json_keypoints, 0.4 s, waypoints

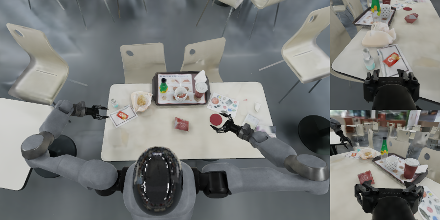R 381 -331 176, 57 68 -47, 77 -64 0, 101. L 450 382 65, 19 -67 -72, -96 -27 0, 58. Camera -18 -14 1363, 36 0 -93, 1 -100 1
{"right": {"points": [312.8, -412.1, 232.2, 334.7, -292.1, 175.8, 427.4, -370.1, 176.0]}, "left": {"points": [427.0, 463.1, 151.0, 412.2, 371.8, 65.1, 487.6, 393.1, 65.2]}}

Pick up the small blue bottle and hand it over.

{"right": {"points": [312.9, -412.0, 232.4, 334.5, -291.8, 175.9, 427.7, -370.3, 176.0]}, "left": {"points": [407.3, 509.8, 119.2, 441.0, 401.6, 63.2, 503.9, 450.4, 63.2]}}
